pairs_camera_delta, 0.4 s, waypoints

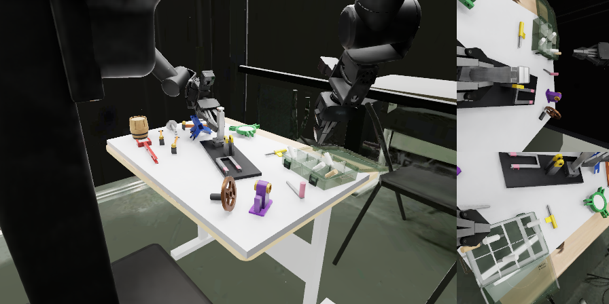R 241 -41 762, -15 68 72, 99 4 17, 0. L -35 -91 1035, 45 73 -51, -86 19 -47, 20. Camera 402, 0 -92 -40

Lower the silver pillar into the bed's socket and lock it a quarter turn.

R: position x=+0 y=+0 z=+0 rotation rx=-0.1 ry=+0.0 rz=-0.1 | L: position x=+5 y=-1 z=+2 rotation rx=+0.4 ry=+12.2 rz=+5.2 grip=+13
